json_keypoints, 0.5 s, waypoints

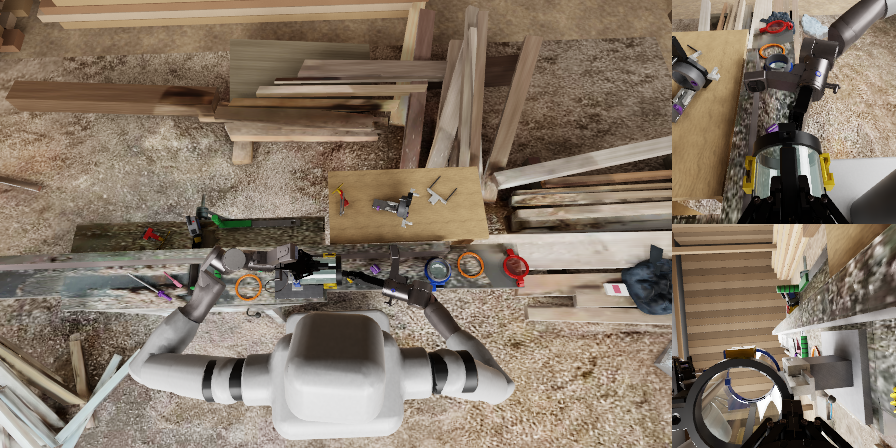R 292 -30 121, 33 94 -9, -7 -7 -99, 0. L 294 56 242, 0 -86 -51, -100 1 0, 16. Camera 55 -8 1349, 32 0 -95, -3 -100 -1
{"right": {"points": [252.9, -143.1, 131.5, 293.0, -29.6, 130.9, 291.5, -30.9, 111.0]}, "left": {"points": [294.8, 159.4, 303.5, 276.2, 56.4, 242.1, 312.3, 56.2, 242.1]}}

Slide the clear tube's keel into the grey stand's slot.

{"right": {"points": [254.4, -133.6, 132.9, 293.4, -19.6, 132.9, 291.8, -20.9, 113.0]}, "left": {"points": [294.7, 169.4, 303.4, 284.6, 66.3, 242.1, 304.6, 66.2, 242.1]}}
